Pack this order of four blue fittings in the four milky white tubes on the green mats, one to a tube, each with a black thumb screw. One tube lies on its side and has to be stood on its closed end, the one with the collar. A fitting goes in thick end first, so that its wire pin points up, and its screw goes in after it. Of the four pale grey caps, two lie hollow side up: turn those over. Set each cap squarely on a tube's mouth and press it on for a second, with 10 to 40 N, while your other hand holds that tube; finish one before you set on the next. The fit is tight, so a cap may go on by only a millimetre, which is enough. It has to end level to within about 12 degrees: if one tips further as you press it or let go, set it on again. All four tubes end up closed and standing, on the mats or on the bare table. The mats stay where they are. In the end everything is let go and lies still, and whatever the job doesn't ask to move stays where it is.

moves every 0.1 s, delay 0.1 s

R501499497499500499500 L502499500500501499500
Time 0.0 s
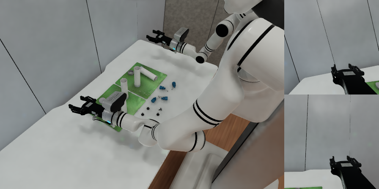C547 R511645508418493557557495582062e591601445 L431649379410505544543523587062e526607311

R502498495499499497500 L504498500499503498500
R501492491498498495500 L507497498499506495500
R503490488497499493500 L511495498499508494500
R503488482495498491500 L516493498498511491500
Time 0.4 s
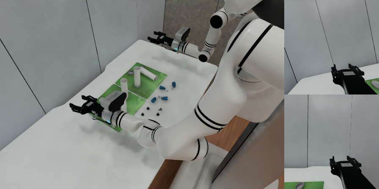C547 R514646505417501556556494583062e584593451 L433648379413509549550522584062e526605304

R504487479494498489500 L519492500497513489500
R506485477494497487500 L520489499498514489500
R506485474493497487500 L521488499498515489500
R507485473493497486500 L522489498497516489500
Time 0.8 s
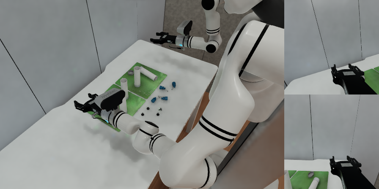C547 R517643495418521553552493585062e572576457 L440644379426523563567516573062e524596287

R507486472493497486500 L523490500497516488500
R507487473493497486500 L523490501495515489500
R508490472492497486500 L524489501494515490500
R508492471492497486500 L526492500493512490500
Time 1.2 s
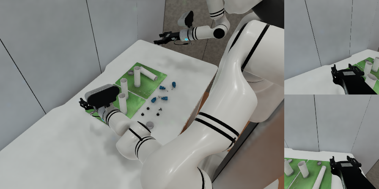C547 R521640483422544546547492588062e564557456 L449640378446537575582505557062e515579276

R507494471493498486500 L526495499490510492500
R507496471493497486500 L530499499490508489500
R503496483496498492500 L516498499493502494500
R499496496 L506498501497499499500e535541493
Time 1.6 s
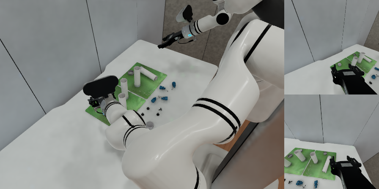C547 R525639472431562538542492590062e561541452 L459638378461553576589500546062e510567273

R504500488497499494500 L514501498492498496500e534543497
R509502475493498488500 L523501495486499494500
R508499470492497486500 L528499496484500493500
R507498471492497486500 L530501496483500493500
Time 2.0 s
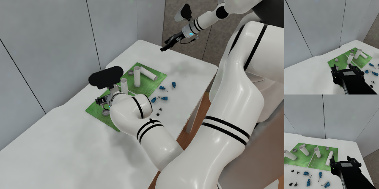C547 R528640465440573532540493591062e561531448 L466639377465566567588498548062e518579273

R507498470492497486500 L531499498483501493500
R507497471493497487500 L531500499483501492500
R505497473493497488500 L529500498483501493500
R501498483496497493500 L519500499490502496500
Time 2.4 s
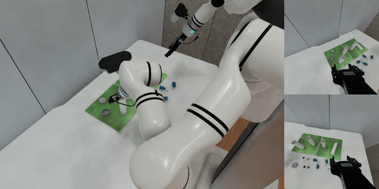C547 R533641453456587520536496593062e563516440 L479640375474584548587498549062e508578281

R500498487497498495500 L516500499492502497500
R504500486496499493500 L517502497490500495500
R503499486496499494500 L518500501491501496500
R500498490498499496500 L512501500494501497500
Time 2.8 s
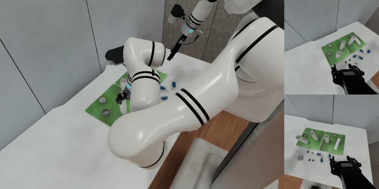C547 R535641446465593514533498594062e565511435 L487640375481591536587499549062e499575292

R501499492498499497500 L510502499495501498500
R501500493498499497500 L508501498495500498500
R502500493498499497500 L509501499495500497500
R500499493499499497500 L508501499495500498500
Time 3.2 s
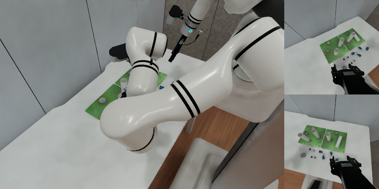C547 R536641443470595511532499595062e566509434 L490641374483594530588500548062e496574297

R500499494499499497500 L507501499496500498500
R500500495499499498500 L506501499497500498500
R502500495499500498500 L506501499497500498500
R501500497 L505501500
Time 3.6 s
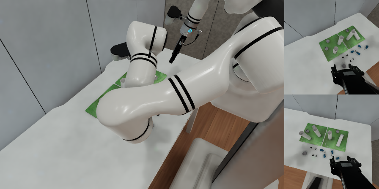C547 R537641441473596509531500595062e566508432 L493641374486596525587500549062e494573301

hold
hold
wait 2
R498504501500501501500 L503503503499497499500
R495507502501502502500 L506506507499495497500
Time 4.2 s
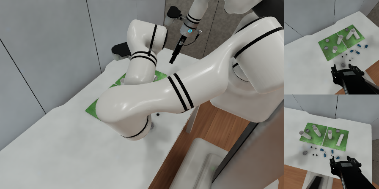C547 R536641440473596509531500595062e566509431 L494641374487596524587499549062e494574304

R494513504502504503500 L512512517498491494493
R493516505503506504500 L516517522497486492493
R498512504502504502500 L512510516498493495500
R497514504502504503496 L511510515498493495494
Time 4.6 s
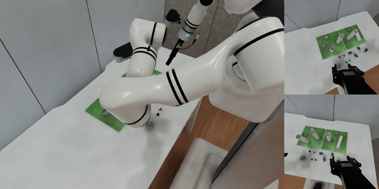C547 R533645442469594513537499593062e562514430 L499646380492598520579494561056e494577313

R491518506503506505500 L515515520497487493495
R496516505503505503500 L513512517498491494500
R495518505503505504500 L511513516498491495494
R491522507503507506500 L515516521498487493494
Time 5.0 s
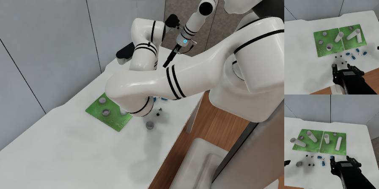C547 R530651444465592519544498590059e557521428 L504651387498599516569490572050e496581323

R496518505502505503500 L514512518499491494500
R496519504503506503495 L512512518498490494494
R490521507504508506495 L515516522497487492494
R495518503503505504500 L513511520499491494500
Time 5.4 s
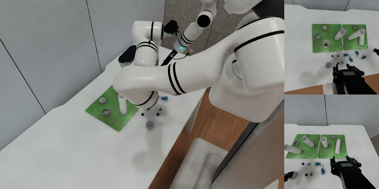C547 R526657447460588527553498585056e553531425 L510657394506599513555486583043e499584331

R496519504503505503500 L512511518499490494495
R491521507503507505500 L515515523498487492500
R495518504502505504500 L513511519498490494500
R497518505503505503500 L512511518498490494500
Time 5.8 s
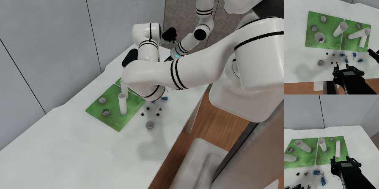C547 R522664449456583534560499580055e550543421 L516662402513598511540484590037e503586339

R493518507503506504500 L514514521498488493500
R494516505502504504500 L513512518499490494500
R498513504502503502500 L510510514499492495500e503495511
R498510504502503502500 L508510512499493496500e501494510
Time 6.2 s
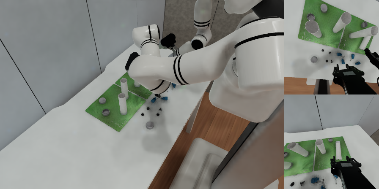C547 R519670451454580540565500576055e550551419 L521667409520597511525484595037e507586346

R498509502e501512509 L506510511499494497500
R499507503501502501500e501509514 L506509508499495497500
R500505505500503501500 L506506507500496497500
R499503504 L503503506501497498500
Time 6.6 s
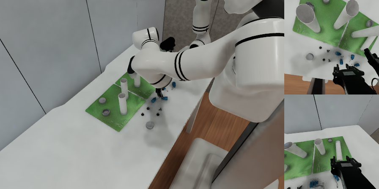C547 R518673452454578542567499574055e550556420 L524671412524597511517485597037e509585350

R499503503501501501500 L503504506
R498504503 L503505505500498499500e499494505
R499506503501501501500e502508511 L503505505e498493506
R499506503e502508514 L500505504500498500500
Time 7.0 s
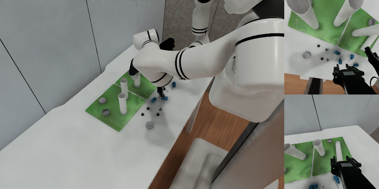C547 R517675453453577543568500574055e550558421 L526673414526596512514484598037e510585351

R501504505 L500504502
R500501503 L501502501
hold
hold
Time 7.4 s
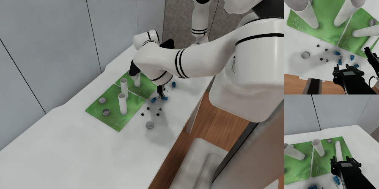C547 R517676454453577544568500573055e551560424 L526674415526596512512484598037e510584352

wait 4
R497504503500501500500 L501505501
R494508506 L502511502
R492514510 L504519503
R491519512e506518514 L504524504
R492519510e507518515 L504521503
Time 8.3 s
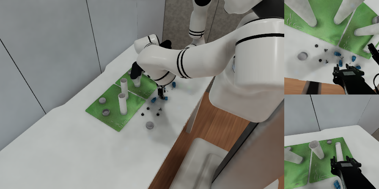C547 R513679457453576544568500573055e552563425 L527680415526596512512484598037e512585354

R495517509 L503517503e509497511
R497511506 L503510503e505496509
R500507502 L500506502
R501504500500500499493 L500502501500500500493
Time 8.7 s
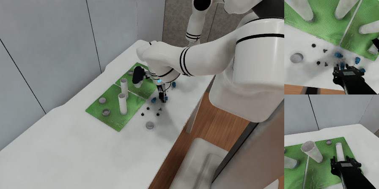C547 R511684460453576544569500572055e554568429 L529686416526596512512484598037e516586357

R501502499500500500493e502502506 L500500501500499500493
R501501499500500500486e502502506 L500500501500499500486
R502501502500501500486 L500500501500500500486
R501500502500501500486 L500500501500500500486
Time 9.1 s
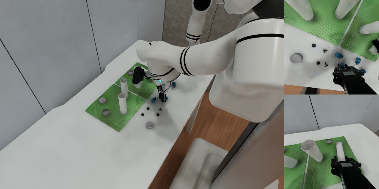C547 R511685460454576545569500572039e554569430 L528687416526596512511485598021e516586358

R499500499500500500486 L501499502500500500487
R499500499500499500486 L501499501500500500488
R499500499500500500486 L500499501500500500493
R501500500500500500493 L500500500500500500493
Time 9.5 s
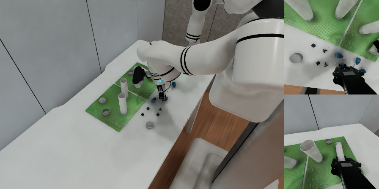C547 R511685460453577544569500572032e554569430 L529687416526596512511485598019e517585358

R500500500500500500493 L499500500500500500493
R501500500500500500493 L499493499
L498486499501501501490
R500495500 L492481496504504507490
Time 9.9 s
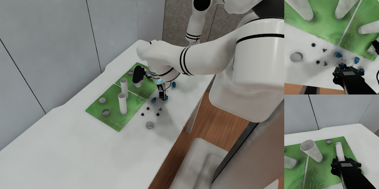C547 R511685460453576545569500572032e554569431 L529685417526596513511484598019e515585356

R500491499499499500490 L489477493507506511490
R499482497498497503490e500485516 L487479490509509513490e469491470
R499476496498496505490e501483521 L485483490510509515490e473488473
R501475496497494507490 L484485489510509516490
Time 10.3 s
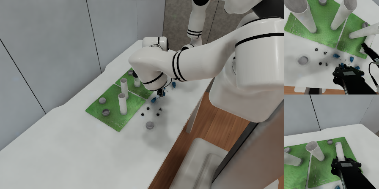C547 R511681458451577541567503574032e554565434 L523676415512597521520477595019e505583346

R502476493495493508490 L485485490510510515490
R504478489494491508490 L484485490510509515490
R504479489495491509490 L483485490510508516490
R504481488495491509490 L484485489509509516490
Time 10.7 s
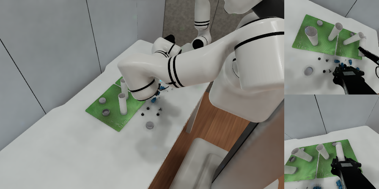C547 R511671453438573529557517580032e556561443 L516669411493593535537470588019e499581335

R505483486494492509490 L484486488509509515490
R505487488495493508490 L483486488510508515490
R505491489496493507490 L483487488510507515490
R503496492497495504490 L484487488510507515490
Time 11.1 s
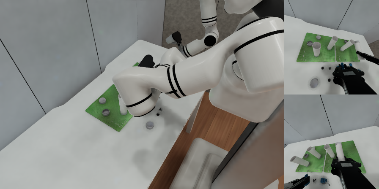C547 R513665448426566516545529585032e561562451 L508663408478584550554468578019e497583323

R503499495498498502490 L484487488509508515490e511512457
R501500498482513504490 L484488487509508515490e515513453
R501501499466528506490 L483488487510506514490
R503501505462533506490 L483489487510507515490
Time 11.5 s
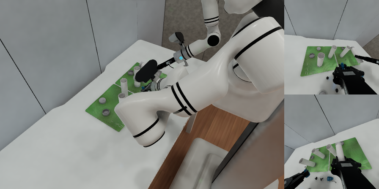C547 R513664444424564511550548572032e565564455 L501657404466569564569471567019e501587306

R504501506461534505490 L483489488510508515490
R504502506461534505490 L481493486509508515490e533506452
R504502505462533505490 L481494486508507515490e542510454
R505503504461533505490 L479495484509506515490
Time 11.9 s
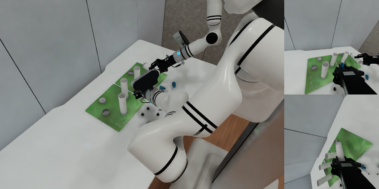C547 R512664445423563511564577503032e576568465 L493651400461550578581478554019e511588290

R505503504461533506490 L479494487509506515490
R506504504478519503490 L487502488503505511490
R506504503480518502490 L487502489503506512490
R501500501473523504490 L485499491506506513490
